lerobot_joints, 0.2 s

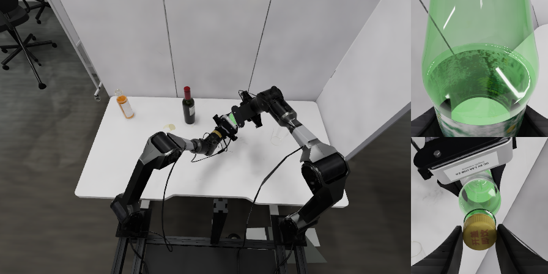R joints 27 97 -90 -4 58 -92, 386 -116 253, 43 20 -88, 76 44 48, 30. L joints -46 130 -73 -14 -46 37, 450 -86 130, 82 -56 -14, -56 -70 -45, 54. Camera -186 9 937, 55 3 -84, 5 -100 0
{"right_j1.pos": 26.5, "right_j2.pos": 97.5, "right_j3.pos": -89.6, "right_j4.pos": -3.7, "right_j5.pos": 58.2, "right_j6.pos": -91.6, "right_grip.pos": 30, "left_j1.pos": -46.1, "left_j2.pos": 129.9, "left_j3.pos": -72.9, "left_j4.pos": -14.5, "left_j5.pos": -46.3, "left_j6.pos": 36.9, "left_grip.pos": 55}

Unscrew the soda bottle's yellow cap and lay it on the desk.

{"right_j1.pos": 26.8, "right_j2.pos": 96.9, "right_j3.pos": -90.2, "right_j4.pos": -3.5, "right_j5.pos": 59.3, "right_j6.pos": -93.0, "right_grip.pos": 12, "left_j1.pos": -45.9, "left_j2.pos": 130.1, "left_j3.pos": -72.9, "left_j4.pos": -14.5, "left_j5.pos": -46.4, "left_j6.pos": 36.6, "left_grip.pos": 39}
